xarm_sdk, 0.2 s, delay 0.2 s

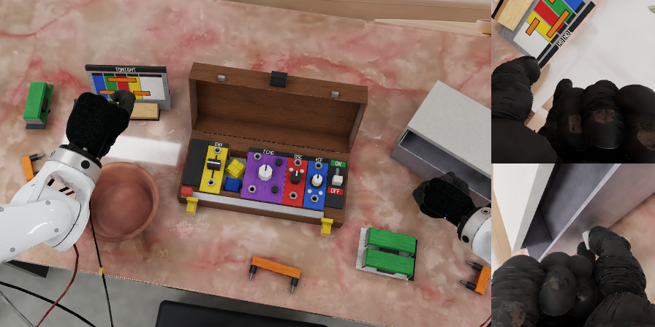R 464 -366 29, 44 -22 -87, -49 -87 -2, 7, tips 21 -135 192, 12 -157 192, 8 -122 129, 21 -120 123, 31 -118 111. L 466 280 185, 55 -3 -84, 84 -4 55, 33, tips -10 120 190, -10 168 192, -1 122 126, 9 123 120, 18 125 101. Camera 85 -24 957, 38 6 -93, 15 -99 0
right.set_servo_cartesian([464.1, -365.5, 29.3, -178.4, -29.4, -30.0])
right.set_gripper_position(64)
right.move_thumb(20.6, -134.7, 192.4)
right.move_index(12.0, -157.0, 192.0)
right.move_middle(8.2, -121.7, 129.4)
right.move_ring(21.3, -120.3, 123.2)
right.move_little(31.5, -117.7, 111.0)
left.set_servo_cartesian([466.2, 279.6, 185.3, 146.8, 0.2, 87.1])
left.set_gripper_position(294)
left.move_thumb(-10.1, 119.8, 189.6)
left.move_index(-10.2, 168.1, 192.3)
left.move_middle(-0.9, 122.0, 125.6)
left.move_ring(8.8, 123.0, 119.8)
left.move_little(17.8, 124.8, 100.5)

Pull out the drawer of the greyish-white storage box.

right.set_servo_cartesian([435.6, -352.2, 30.1, -179.0, -25.8, -29.3])
right.set_gripper_position(0)
right.move_thumb(20.2, -135.0, 192.4)
right.move_ring(21.2, -120.3, 123.1)
left.set_servo_cartesian([466.2, 279.5, 185.2, 146.8, 0.1, 87.0])
left.set_gripper_position(318)
left.move_index(-10.1, 168.0, 192.3)
